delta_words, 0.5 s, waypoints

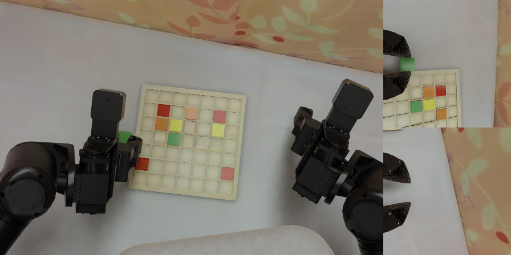R 248 946 199, 23 84 49, 90 1 -44, 33. L -133 959 160, 6 91 42, 99 1 -16, 23. Camera 1013, 0 98 19, 100 0 0

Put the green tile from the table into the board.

R tipaway 0 open 1 L right 112 down 5 near 2 ccw 2 tipright 1 close 6
